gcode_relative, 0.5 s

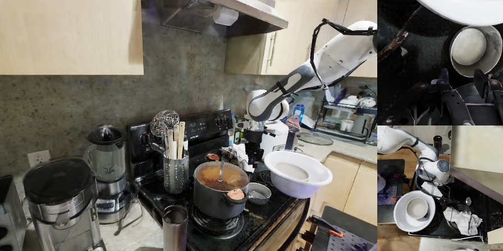R 490 -113 139, -13 11 -99, -76 63 17, 36. Camera 206 675 574, 63 -71 -31, -74 -67 3

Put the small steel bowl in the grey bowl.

G91 G1 X-9.5 Y-2.5 Z-59.9 A0.2 B0.2 C-0.1 S35.8
